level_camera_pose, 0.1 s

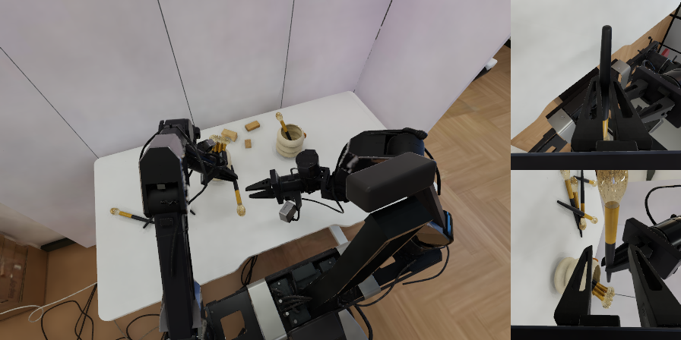R -8 631 343, -96 25 -7, -26 -96 8, 35. L -67 643 400, 72 69 0, 67 -70 23, 11. Camera 802, 0 83 55, 100 0 0
R498658336404525493474404508035 L483661350572569500567430523011

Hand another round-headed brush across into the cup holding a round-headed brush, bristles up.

R497657334403525491475403507036 L484661350573568500567429523000
